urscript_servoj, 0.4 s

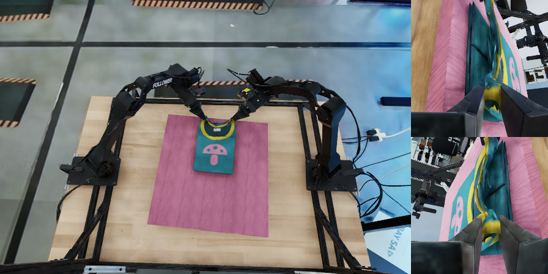R joints -51 118 77 -37 -71 -10, 203 -86 137, -54 78 -31, 47 -2 -88, 12. L joints 48 140 113 -76 71 36, 213 41 132, -69 -65 -32, -47 7 88, 12. Camera -304 27 1034, 43 0 -90, 2 -100 0
servoj([-0.8968, 2.0642, 1.3413, -0.6533, -1.2459, -0.1802]) # right
rq_move(217) # right
servoj([0.8445, 2.4380, 1.9701, -1.3317, 1.2468, 0.6265]) # left
rq_move(216) # left

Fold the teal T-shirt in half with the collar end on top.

servoj([-0.8968, 2.0646, 1.3405, -0.6520, -1.2439, -0.1764]) # right
rq_move(255) # right
servoj([0.8444, 2.4395, 1.9756, -1.3267, 1.2455, 0.6213]) # left
rq_move(255) # left
